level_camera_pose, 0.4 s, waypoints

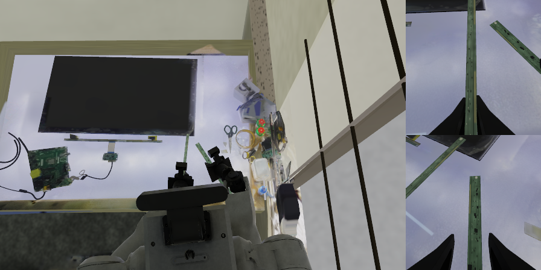R 15 1366 369, -45 70 56, 84 11 53, 39. L -100 1365 318, 6 70 71, 100 0 -9, 12. Camera 1406, -1 94 34, 100 1 0
R504842342455570556584511553039 L475841329506570571600500491012

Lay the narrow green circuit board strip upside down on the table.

R504843342456570556584511553040 L476842330506570571600501491006
